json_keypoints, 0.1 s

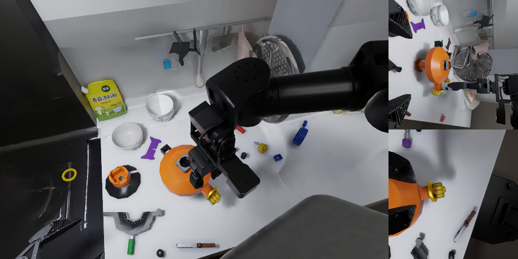R 349 -12 180, -6 0 -100, -32 95 2, 38. L 281 280 224, 48 -84 -27, -87 -49 -1, 92. Camera 143 81 766, 54 -15 -83, -26 -97 0
{"right": {"points": [355.7, -12.1, 299.6, 358.1, -39.5, 179.3, 339.6, 15.7, 180.4]}, "left": {"points": [223.9, 380.6, 255.6, 232.1, 252.5, 223.0, 330.0, 307.6, 224.4]}}

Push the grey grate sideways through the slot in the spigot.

{"right": {"points": [347.1, -18.4, 303.8, 346.5, -41.8, 182.8, 337.1, 13.5, 185.2]}, "left": {"points": [223.9, 380.7, 255.6, 232.1, 252.5, 223.0, 330.0, 307.7, 224.4]}}
